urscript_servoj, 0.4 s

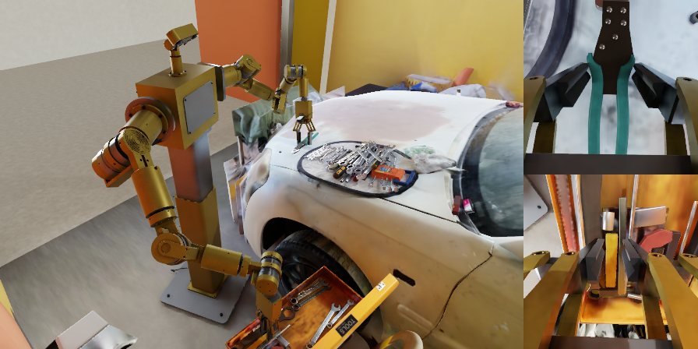R joints -52 48 59 -52 49 82 -50, 501 -489 -315, -2 -3 -100, 86 -51 -1, 24. L joints 48 42 -73 -116 -73 109 53, 393 429 -39, 17 -33 -93, -92 29 -27, 55. Camera 695 -1069 787, -28 78 -56, 94 34 0
servoj([-0.9025, 0.8399, 1.0213, -0.9042, 0.8510, 1.4377, -0.8664]) # right
rq_move(188) # right
servoj([0.8370, 0.7297, -1.2684, -2.0167, -1.2763, 1.9093, 0.9207]) # left
rq_move(100) # left

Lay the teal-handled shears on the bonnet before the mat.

servoj([-0.9126, 0.8542, 1.0196, -0.8910, 0.8327, 1.4165, -0.8617]) # right
rq_move(46) # left
